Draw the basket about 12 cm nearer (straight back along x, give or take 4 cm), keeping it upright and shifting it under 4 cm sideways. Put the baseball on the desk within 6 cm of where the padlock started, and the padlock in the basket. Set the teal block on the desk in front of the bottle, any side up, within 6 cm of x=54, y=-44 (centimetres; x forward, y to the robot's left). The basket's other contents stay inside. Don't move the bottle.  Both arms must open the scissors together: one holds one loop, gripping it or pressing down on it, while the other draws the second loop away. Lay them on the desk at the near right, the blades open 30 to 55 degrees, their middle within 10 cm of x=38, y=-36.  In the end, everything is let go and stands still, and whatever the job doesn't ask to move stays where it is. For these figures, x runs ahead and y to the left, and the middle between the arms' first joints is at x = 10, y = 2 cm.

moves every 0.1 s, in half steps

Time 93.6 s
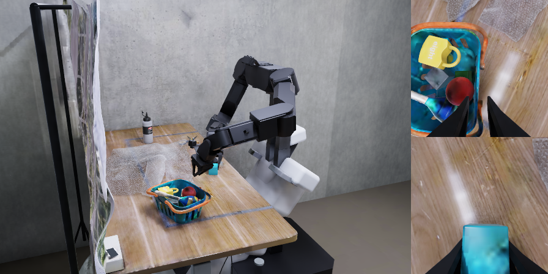C520 R510703675498582443400500504045e513670781 L490671593462589526571510570023e576600590

R500500500500500500460
R498478506
R494458511
R493434514
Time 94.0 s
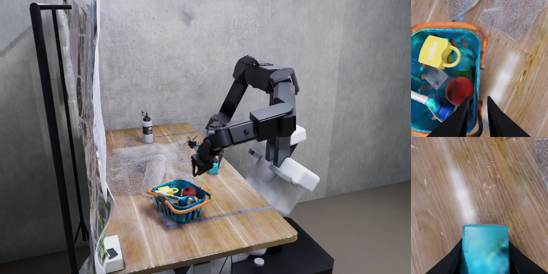C520 R510699676499583445400501503045e512669781 L490671593462589526571510570023e576600590

R488414515
R484424513494500504490
R485428518
R491426520
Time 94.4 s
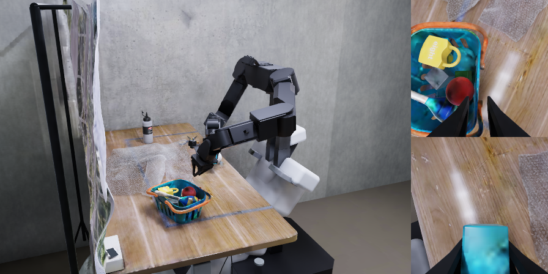C520 R509687679499583445400501503045e509667782 L490671593462589526571510570023e576600590

R488428515495502502490
R480436527495502502490 L498504499
R475442544496504500490e461464543 L497510501
R475456540497504503490e459460542 L496508505
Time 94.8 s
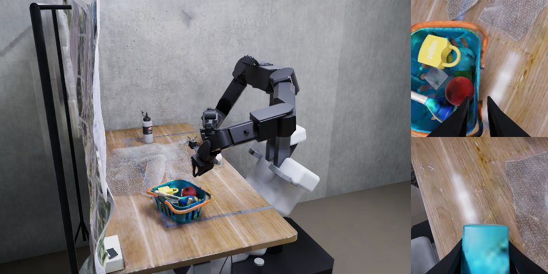C520 R503676684497582443400501507045e505663786 L490671593462589526571511569023e576601590

R472474547500502506490 L493508506
R481492557500504500490 L491508507
R476492566498506499490 L491512507
R463496578500510500490e492460586 L491512507
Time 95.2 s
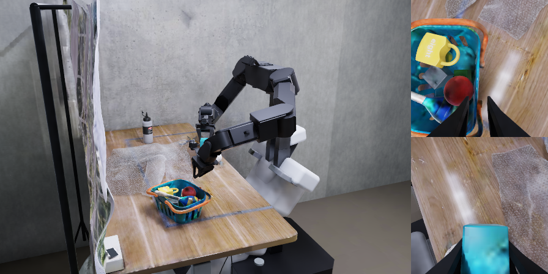C520 R498674694495582443401501510045e502657797 L491673593462589525571511570023e576601590

R463494572499510502490e491456582 L488512509
R465494572500506504490 L487512512
R483492545 L486510514
R478492547500506500490 L484510515
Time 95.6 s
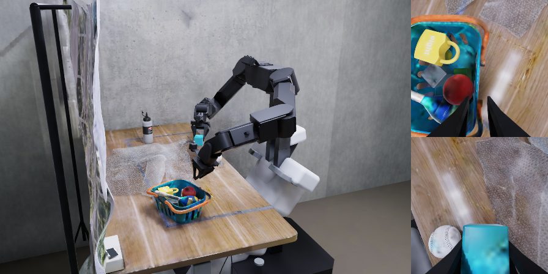C520 R491674705491582444401500515045e501650810 L491674592461589525570511570023e576602590

R477494558498508499490 L483512517
R467498573500510500490 L483514517
R477500556503506499490e508466554 L486512516
R478498549502506501490e507468545 L484510515
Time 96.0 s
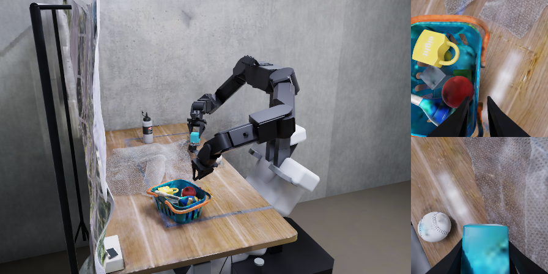C520 R485674716489582444402500520045e503645820 L490675593461589525570511570023e576602590

R475498557500506500490 L484512515
R464498570500510500490 L483514517
R470500557504510501490 L485512518
R474504552504508500490 L485510518
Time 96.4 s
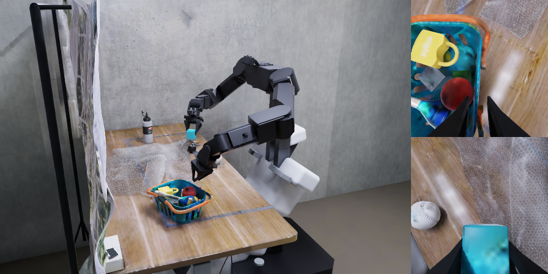C520 R479672725486582444403499524045e505638829 L490677593461589525570511570023e575603591

R470502557501508498490 L486510516
R460504575503510499490 L483512517
R466506562504510500490 L485512518
R469504555502510501490 L483510517
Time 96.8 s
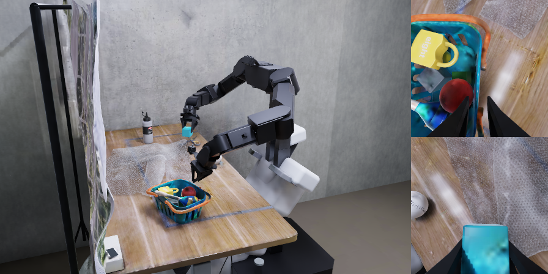C520 R473672735483582445404499528045e508631836 L489678593461589525570511570023e574603591

R470504557501508498490 L484510515
R462506574503512499490 L484512515
R465504562504512500490 L485510518
R473504556505508498490 L485510518
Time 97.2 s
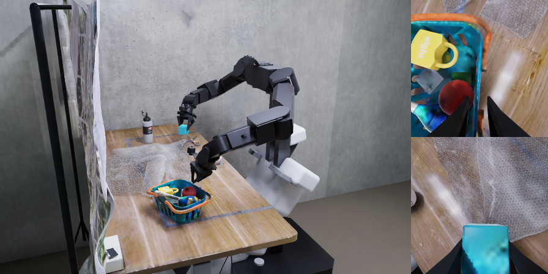C520 R467672745481582446406499533045e511626842 L489679593461589525570511570023e574604591

R469502561501508498490 L485510518
R460502575502512501490e525470530 L485512518
R468506565506512500490e521478523 L486510516
R470502553503510499490 L484510515
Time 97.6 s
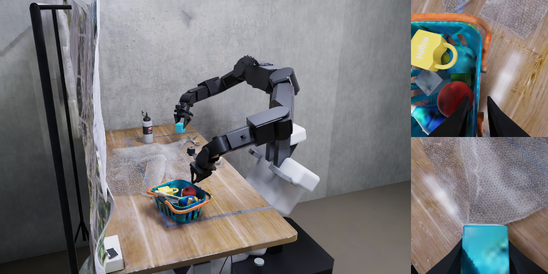C520 R462673755478582447407500537045e514621846 L489679594461589525570511570023e573604591

R470500559498508499490 L483510517
R458502580502512501490 L485512518
R468504565507512498490 L485510518
R471504555503510499490 L486512516
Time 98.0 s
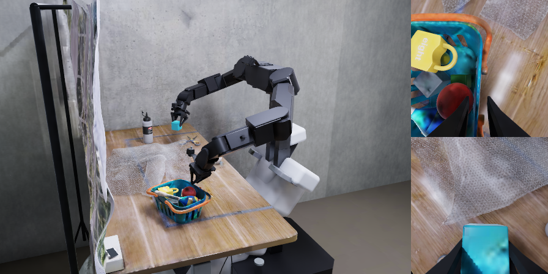C520 R455673765475582448409499542045e516616849 L488680594461589525570511570023e572605592

R468504559500508500490 L486512516
R460508575503512499490 L485514518
R456514580503514499490 L485514518
R460520575503512499490 L482514519
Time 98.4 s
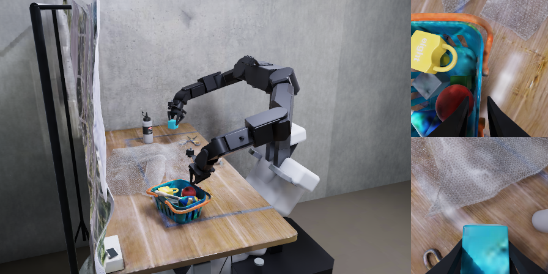C520 R449675776473581448411500546045e517613850 L487681594461589525570511570023e572606592

R468522563503510497490 L485514518
R469530561504510500490 L485514518
R465536562502508501490 L487516519
R476530547501508498490 L487514517
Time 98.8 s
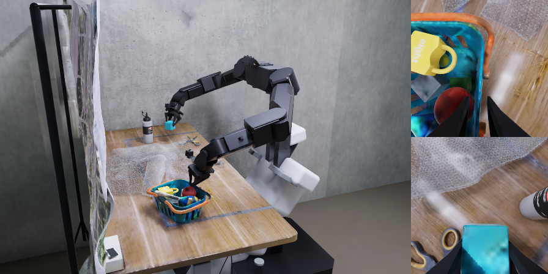C520 R443680787471582450413500550045e516614850 L487683595461589525570511570023e571606592

R475542544503510499490 L487514519
R480554531 L485516518
R484546526 L487514519
R487544523501506496490 L487512519
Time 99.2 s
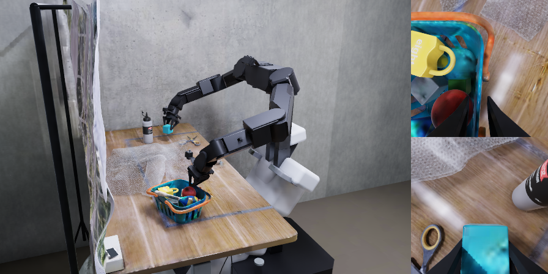C520 R439688792469582451415499552045e515618848 L486684595461589525570511570023e570607593

R489544517e495530485 L487508517
R491548512e495534483 L488508515
R493538508 L490508516
R493520514 L490506516
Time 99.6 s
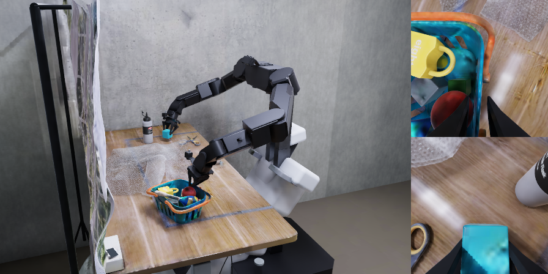C520 R438696794470582452415500552045e514623845 L486685596461589525571511570023e569607593

R494516515 L491504514
R495514507 L495502507
R495516502
R495514502
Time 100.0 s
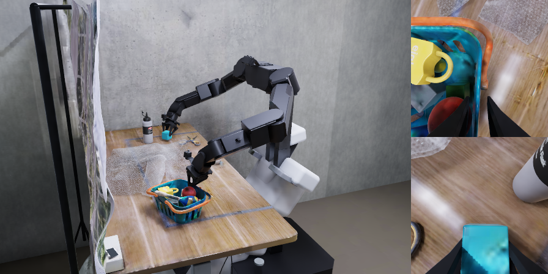C520 R437699795470582452415499553045e513625844 L485685597461589526571511569023e568608593

R496512505
R498514506
R498514506
R499510502
